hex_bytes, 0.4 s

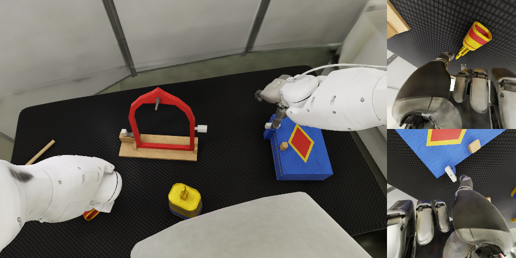R 246 654 413, 24 97 6, 23 1 -97, 92, tips -58 -43 201, -57 -149 201, -20 -77 99, -1 -80 93, 17 -86 82. L -343 724 173, -6 99 14, -89 1 -46, 36, tips -46 75 198, -46 121 199, -21 76 101, -1 78 95, 16 83 83. Camera 780, 0 88 47, 100 0 0

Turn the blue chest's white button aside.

8017FC8017FE80F7F302480080080080080080080080080080080080080080080086585880A7DF7DF6ED9DE800800800800800800800800800800800800800800800
